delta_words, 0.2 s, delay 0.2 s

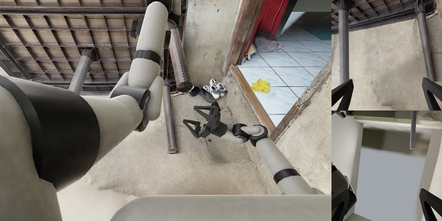R 93 444 411, -90 -35 25, -32 93 15, 89. L -67 259 627, -29 70 65, 94 34 5, 89. Base. Camera 1076, 0 71 70, 100 0 0

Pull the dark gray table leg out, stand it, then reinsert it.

R right 0 L right 0 tipaway 0 B518490502
